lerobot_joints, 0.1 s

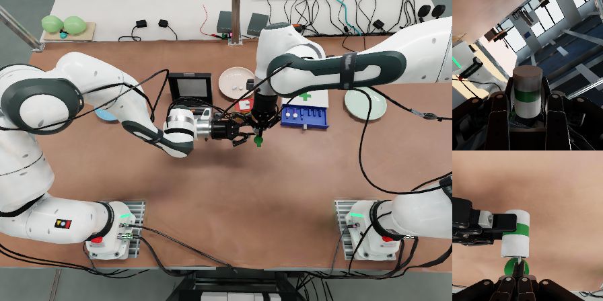R joints -6 26 59 -109 -1 108 55, 300 -78 229, -44 3 -90, -2 -100 -2, 2. L joints -7 38 -37 -127 -123 119 30, 336 -64 186, -1 -100 1, 82 0 57, 34. Camera -11 32 940, 33 2 -95, -1 -100 -3
{"right_j1.pos": -5.8, "right_j2.pos": 26.2, "right_j3.pos": 59.2, "right_j4.pos": -109.3, "right_j5.pos": -0.9, "right_j6.pos": 108.0, "right_j7.pos": 54.8, "right_grip.pos": 3, "left_j1.pos": -7.3, "left_j2.pos": 38.1, "left_j3.pos": -36.9, "left_j4.pos": -126.7, "left_j5.pos": -123.1, "left_j6.pos": 118.9, "left_j7.pos": 29.8, "left_grip.pos": 38}

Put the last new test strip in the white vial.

{"right_j1.pos": -5.1, "right_j2.pos": 27.6, "right_j3.pos": 59.1, "right_j4.pos": -108.1, "right_j5.pos": -1.2, "right_j6.pos": 107.7, "right_j7.pos": 55.5, "right_grip.pos": 0, "left_j1.pos": -7.4, "left_j2.pos": 38.2, "left_j3.pos": -36.8, "left_j4.pos": -126.6, "left_j5.pos": -123.0, "left_j6.pos": 119.1, "left_j7.pos": 29.8, "left_grip.pos": 0}
